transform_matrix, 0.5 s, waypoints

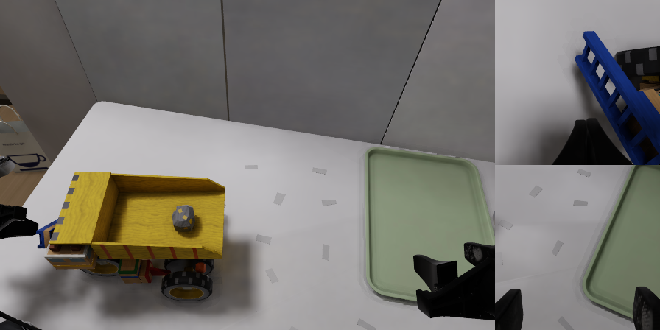R 214 -198 281, 64 33 -70, 45 -90 -1, 64. L 210 445 101, 39 -38 -84, 13 -88 46, 0. Camera -20 -9 693, 61 14 -78, 22 -97 0
right matrix: 0.629 0.446 0.637 0.214 0.304 -0.895 0.326 -0.198 0.716 -0.011 -0.698 0.281; gripper: 0.064
left matrix: 0.910 0.130 0.393 0.210 0.291 -0.876 -0.384 0.445 0.294 0.464 -0.836 0.101; gripper: 0.000

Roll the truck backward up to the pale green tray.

right matrix: 0.659 0.344 0.669 0.202 0.236 -0.939 0.250 -0.231 0.714 -0.007 -0.700 0.252
left matrix: 0.911 0.121 0.395 0.209 0.294 -0.861 -0.415 0.437 0.289 0.494 -0.820 0.100
